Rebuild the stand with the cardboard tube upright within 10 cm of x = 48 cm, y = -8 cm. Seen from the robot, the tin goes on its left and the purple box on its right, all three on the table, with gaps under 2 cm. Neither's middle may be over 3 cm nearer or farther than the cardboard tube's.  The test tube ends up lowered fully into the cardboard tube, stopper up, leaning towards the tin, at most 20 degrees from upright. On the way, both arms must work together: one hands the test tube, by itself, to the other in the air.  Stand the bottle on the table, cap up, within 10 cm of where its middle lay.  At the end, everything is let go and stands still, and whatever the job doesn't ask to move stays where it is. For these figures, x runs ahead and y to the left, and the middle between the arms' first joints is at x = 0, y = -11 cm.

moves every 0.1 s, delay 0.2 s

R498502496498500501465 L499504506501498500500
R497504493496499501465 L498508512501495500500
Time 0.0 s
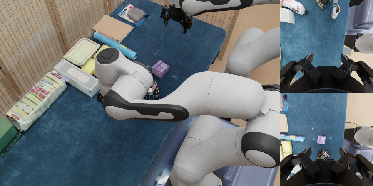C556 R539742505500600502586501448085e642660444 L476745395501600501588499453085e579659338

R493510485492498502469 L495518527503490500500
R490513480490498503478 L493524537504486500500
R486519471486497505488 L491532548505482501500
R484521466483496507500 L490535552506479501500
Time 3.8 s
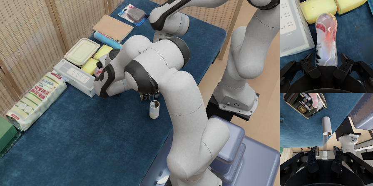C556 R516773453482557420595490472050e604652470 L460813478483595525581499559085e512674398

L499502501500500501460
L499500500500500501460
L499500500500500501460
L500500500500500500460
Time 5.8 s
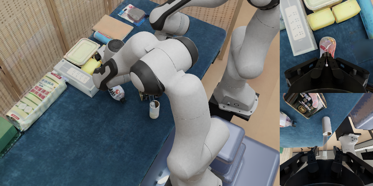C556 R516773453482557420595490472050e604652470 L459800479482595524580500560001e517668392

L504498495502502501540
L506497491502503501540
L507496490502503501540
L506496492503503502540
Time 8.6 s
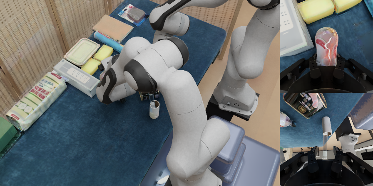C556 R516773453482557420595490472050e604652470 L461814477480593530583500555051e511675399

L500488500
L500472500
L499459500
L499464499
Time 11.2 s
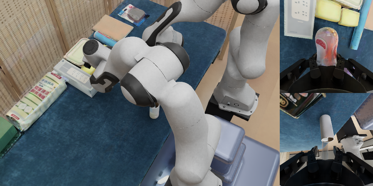C556 R513787438483557420595487471048e589654467 L463792480518592534535462585051e509667383

R499501499500501500464 L503489506502481478490
R500501500500500500474 L503490506502480477490
R500501500500500500479 L503492506502480477490
R500501500500500500479 L504499507502481477490
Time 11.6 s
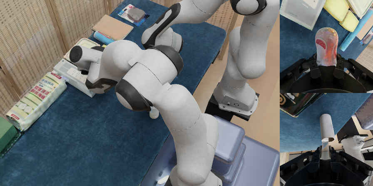C556 R512788436483557420595488471021e588654466 L465787482536582544495454589051e505669380

R500501500500500500479 L503504507502481478490
R500496500 L504509507502481477490
R500492500 L504510507503480477490
R500481500 L503510506503480477490
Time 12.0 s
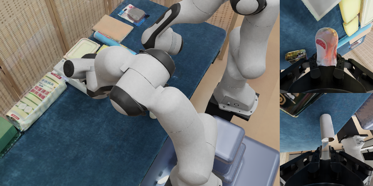C556 R512788436483557420595488471021e589654466 L466787484546567558455460580051e500672378

R501473500 L503510506502480478490
R502466500 L504509506502481477490
R502465500 L504509507502481477490
R502464500 L503510505502484481490
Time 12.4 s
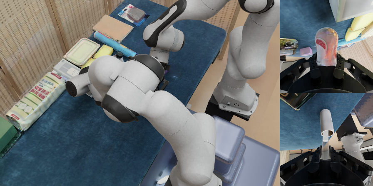C556 R512780436483557420595488471021e596653467 L467791487545549574424479561051e493677377

R502465500 L502511504501486485490
R503468500 L501511503501492491490
R502471500 L502512502501497496490
R502480500 L501509501
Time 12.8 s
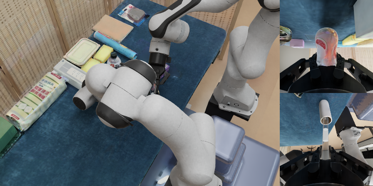C556 R512765436483557420595488471021e610651468 L468795489538537585409498542051e488682375

R501486500 L500506501
R501494500 L500503501499500499534
R501497500 L501503501499500499534
L501502501500500499534
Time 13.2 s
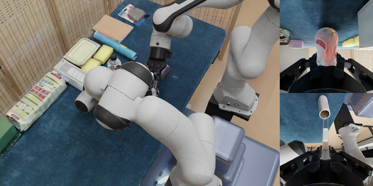C556 R512758436483557420595488471021e618652468 L468798489538536585409500541051e486684375

L501502500500500499527
L501504499499500499518
L502505498499500499509
L502504499
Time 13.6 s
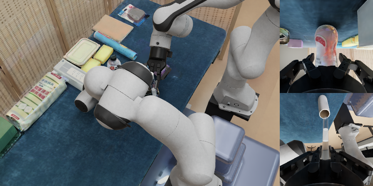C556 R512758436483557420595488471021e618652467 L468798489538535586409500540080e486684376

L501502500
hold
hold
hold
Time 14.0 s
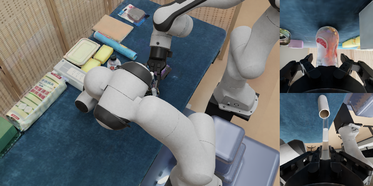C556 R512758436483557420595488471021e618652467 L468799489538536585409501540085e486684375

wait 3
R498500501 L497497494
R496499502500501501490 L494494487
R492498504500503501490 L489485473500500500465
R488498505500504502490 L486479463500500500465
R485498506501505502490 L488468461497501502469
R482497507501506502490 L491461465494502504478
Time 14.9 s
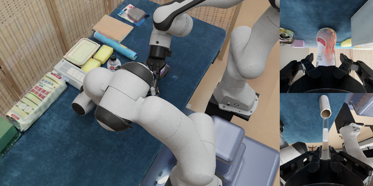C556 R511757437480557420594489469021e618652467 L465796482538536585408501540077e489681373

R478497509501507502490 L499448475488504507487
R475497510500508503490 L503440480485505508500
R471497513501509504490 L505436481483505509500
R470497513501510504490 L504438480483504509500
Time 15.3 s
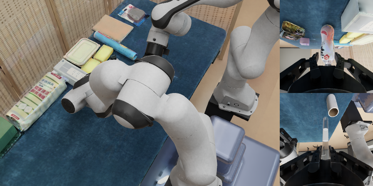C556 R503755441472557423591492460021e617651467 L461778470537549579410498544050e505666368

R472497513501510503490 L503441478483504509500
R474498511501509503490 L503440479484505509500
R477499510501507503490 L503438480483505509500
R479499509501506503490 L502439480483505509500
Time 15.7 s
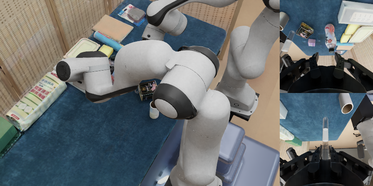C556 R492754447458557429585496448021e613651467 L462751462533571562413497550050e531654366

R484500507501505502490 L510448482483504509500
R487500506501504501490 L518458482483504509500
R491500503500503501490 L535481485484504509500
R492501503 L546495488485504508500
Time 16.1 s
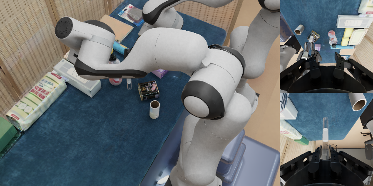C556 R485753451451556433581500441021e609651467 L464727454525588540418498557050e549652365

R496502501 L540507491489503506500
R497501501 L527506493493502504500
L509503496
L502502498
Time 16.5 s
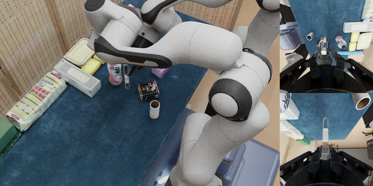C556 R483753451449556434579500439021e608651467 L480724450517596522421500561050e564653364

hold
hold
hold
hold
hold
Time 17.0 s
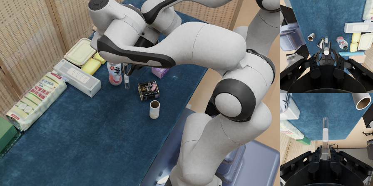C556 R483753452449556434579500439021e608651467 L482725449516597520421500562050e566654363

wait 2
L501506501501500500495
L501512501501500500495
L503524503502500499500
L504530505
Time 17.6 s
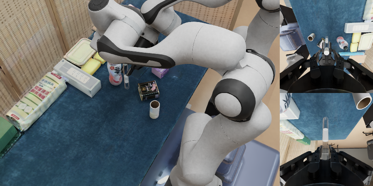C556 R483753452449556434579500439021e607651467 L482726449516597520421500562047e566654364

L504529506502499499500
L504523505
L503513503501500500460
L502508503501500500460
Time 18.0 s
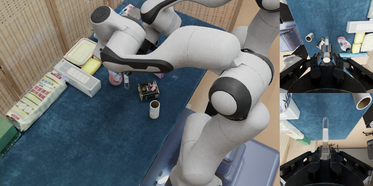C556 R483753452449556434579500439021e607651467 L483737451518596522421500561045e565653364

L501502502501500500460
L500501501501500500467
L501500500500500500476
L501500500500500500479
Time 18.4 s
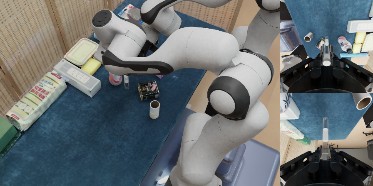C556 R483753452449556434579500439021e607651467 L483740452518596523421500561022e564653364

L501500500500500500479
L501500500500500500479
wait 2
R501499500500500500539
R501499500500500500539
R501499500500500500539
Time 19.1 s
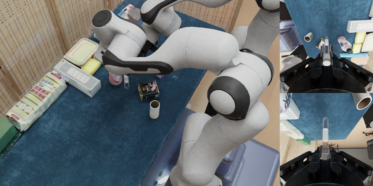C556 R483753452449556434579500439021e607651467 L483740452518596523421500561021e564653364

R501500500500500500529
R504497504500500500520
R506494507500500500511
R513494513501502498500 L497500500
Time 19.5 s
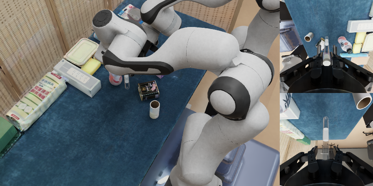C556 R483753452449556434579501439054e608651467 L484740452518596523421500561021e564653364

R518496516502503496500 L494500499
R526507518506506492500 L487500496
R529515518508508488500 L482500494
R532531514511511484500 L475500492
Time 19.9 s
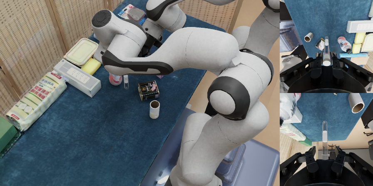C556 R488751457449559438577499436060e614651467 L482740451517596523421500561021e563653364

R532539511512513481500 L472500491
R533545511514515480500 L470500490
R533543511514515480500 L470500490
R532542512513515480500 L471500490
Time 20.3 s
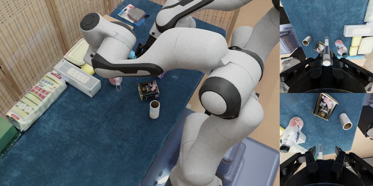C556 R501765463456579456563492423060e620652464 L472740447517596523421500561021e557652365

R532543512513514480500 L472500490
R531544512514514480500 L476500491
R531543512514515480500 L480500493
R527537511512513482500 L487500496
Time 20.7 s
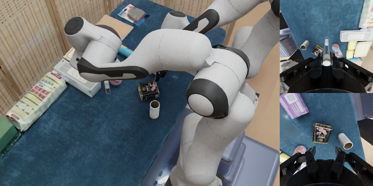C556 R515783468475595480542492410060e616651458 L461740443517596523421499561021e549652365

R522531510510510485500 L491500497
R514520507507507491500 L496500499
R509513504505504494500
R503505502502502498500
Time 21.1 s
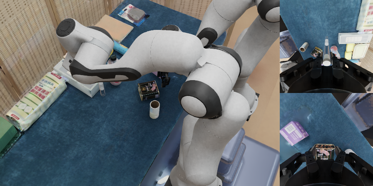C556 R526798472496600497525498403060e605652456 L456740442517596523421500561021e544652365

R501502501
hold
hold
hold
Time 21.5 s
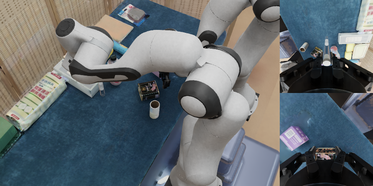C556 R527800472500600500522500402060e602652456 L456740441517596523421500561021e544652365

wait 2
R500506501
R499510501
R497521501500499499500
R495528501
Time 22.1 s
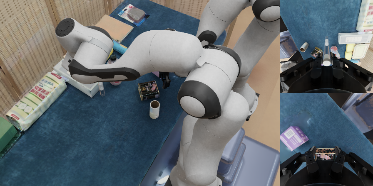C556 R527801472500600500522500403060e600652458 L456740441518596523421500561021e544652365

R492528500
R491523500
R485512498500498500500
R480507497500497500500
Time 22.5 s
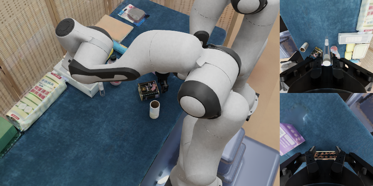C556 R525811472501600499523499403060e587655468 L456740441518596523421500561021e544652365

R473502497500493500500
R470501498501488500500
R468500498500484500500
R469501497500482500500
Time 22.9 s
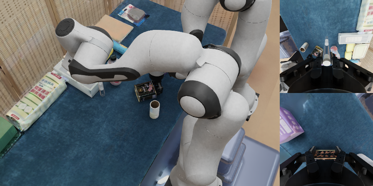C556 R517814471501600500531499405060e580658474 L456740441518596523421500561021e544652365

R470501495500481500500
R470501493501481500500
R470500490500481500500
R470500489500481500500
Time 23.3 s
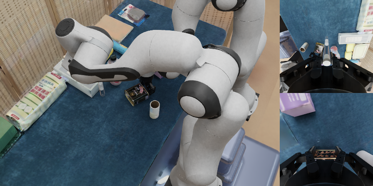C556 R504814470501600500556500417060e573662477 L456740441518596523421500561021e544652365

R472501487500482500500
R473501486500482500500
R478501485500484500500
R482500488500487499500
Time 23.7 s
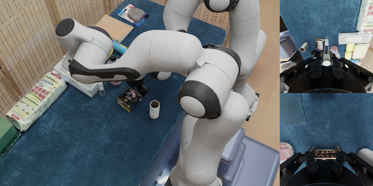C556 R493814465500600500577500436060e568665479 L456740441518596523421500561021e544652365

R489501492501491500500
R493501494500495500500
R498501498
hold
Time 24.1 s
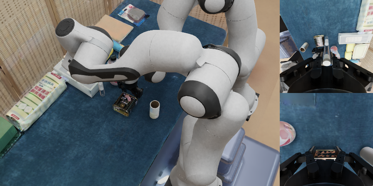C556 R486814460501600500586499450060e564668480 L456740441518596523421500561021e544652365

hold
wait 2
R502495502500500500508
R504490504499500501508
R512476502498500501505
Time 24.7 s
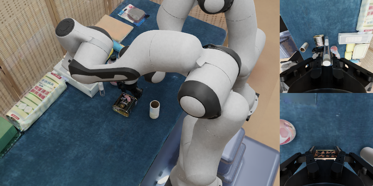C556 R486814460501600500587499450061e564668480 L456740441518596523421500561021e544652365

R520466499497500502500
R528457487497500502500
R533455478497500502500
R537461468496500502500
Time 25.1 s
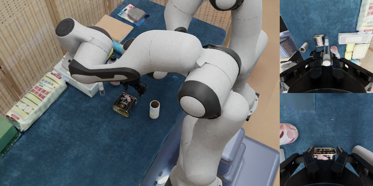C556 R491804460498600496587500450068e574662475 L456740441518596523421500561021e544652365

R539467466496500502500
R540482464496500502500
R540492463497500502500
R529501474498501502500
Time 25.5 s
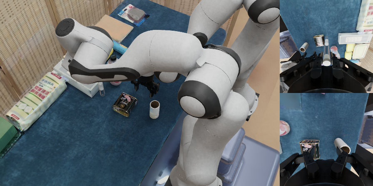C556 R505789447496600491587499451068e597653454 L456740441518596523421500561021e544652365

R519502486
R506500496
R502500500
R499499502
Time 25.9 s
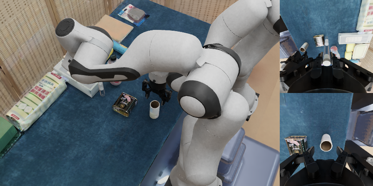C556 R516788437494599489587500450068e610653444 L456740441518596523421500561021e544652365

hold
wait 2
R500505500
R500510500499500500500
R499521498
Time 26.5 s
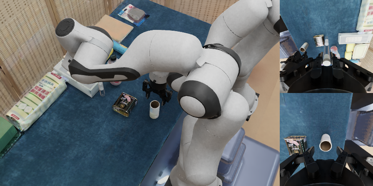C556 R516789437494599489587500450068e609653444 L456740441518596523421500561021e544652365

R498528498
R497527498
R498523498
R498513499500500501460
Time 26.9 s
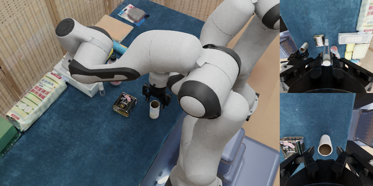C556 R516797436494599487587499450068e600653450 L456740441518596523421500561021e544652365

R499508498500500501460
R500502500500500501460
R500501499500500500460
R500500500500500500460
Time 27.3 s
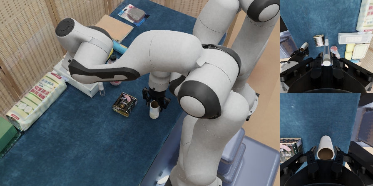C556 R515802436493599487587500450050e591654457 L456740441518596523421500561021e544652365

R500501500500500500460
R500498500500500500460
R500495501500500500460
R499490502
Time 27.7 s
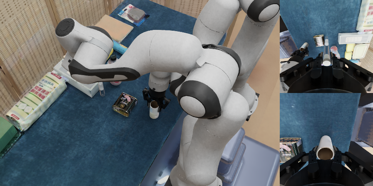C556 R515802436493599488587500450044e592654456 L456740441518596523421500561021e544652365

R499486501
R499488500
R499491501
R500497501
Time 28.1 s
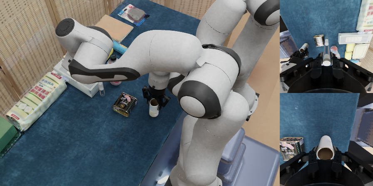C556 R515798436493599488587500450044e596653453 L456740441518596523421500561021e544652365

hold
hold
hold
hold
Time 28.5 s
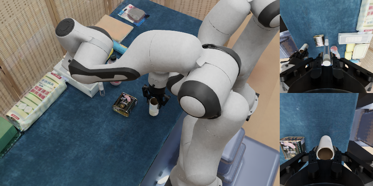C556 R515797437493599488587500450044e598653451 L456740441518596523421500561021e544652365

hold
R497499507
R495499513
R489499528
R484499538
R476500542
R471501538
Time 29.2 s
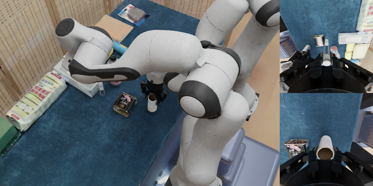C556 R512796444492599488587501450044e597653453 L456740441518596523421500561021e544652365

R465504529
R462505524
R464508516500500499490
R469508511
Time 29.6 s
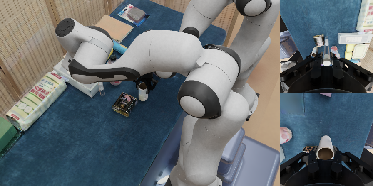C556 R500797459492599487587500450044e587655465 L456740441518596523421500561021e544652365

R479509503
R486508499
R494506498
R496504499
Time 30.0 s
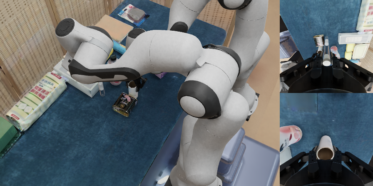C556 R489800463493599487587499450044e577659476 L456740441518596523421500561021e544652365

R498502500500500500523
R498502500500500500523
R498501500500500500523
R499501500500500500515
